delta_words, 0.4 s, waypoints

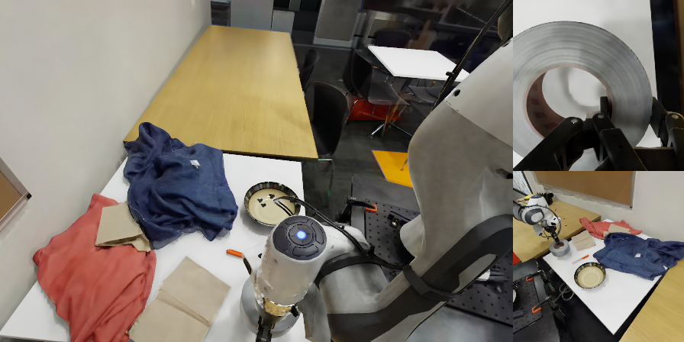R 73 630 182, -2 100 -1, -27 -2 -96, 41. Camera 734, 6 68 73, 100 -9 0

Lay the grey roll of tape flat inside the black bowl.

R right 16 up 18 away 6 tipaway 1 tipright 1 close 38
